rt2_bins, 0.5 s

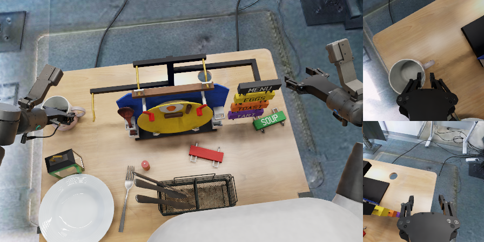R 459 -329 195, 78 20 -59, 26 -96 2, 60. L 479 332 89, 43 -22 -88, -49 -87 -2, 21. Camera 96 43 912, 36 -5 -93, -13 -99 0

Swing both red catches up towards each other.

0 91 168 105 131 101 145 255 115 126 156 133 119 116 255
